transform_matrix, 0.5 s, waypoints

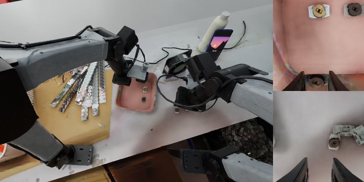R 207 -163 71, 3 22 -98, -17 -96 -22, 30. L 309 53 65, 1 -20 -98, -99 12 -4, 29. Camera 56 -4 554, 39 4 -92, 5 -100 -2
right matrix: 0.985 -0.169 0.030 0.207 -0.171 -0.961 0.215 -0.163 -0.007 -0.217 -0.976 0.071; gripper: 0.030
left matrix: -0.121 -0.993 0.015 0.309 -0.974 0.116 -0.196 0.053 0.193 -0.038 -0.980 0.065; gripper: 0.029

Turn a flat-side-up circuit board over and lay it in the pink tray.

right matrix: 0.974 -0.227 -0.010 0.200 -0.226 -0.974 0.032 -0.174 -0.017 -0.029 -0.999 0.045
left matrix: -0.103 -0.995 -0.007 0.304 -0.994 0.103 -0.024 0.060 0.024 0.004 -1.000 0.053; gripper: 0.025
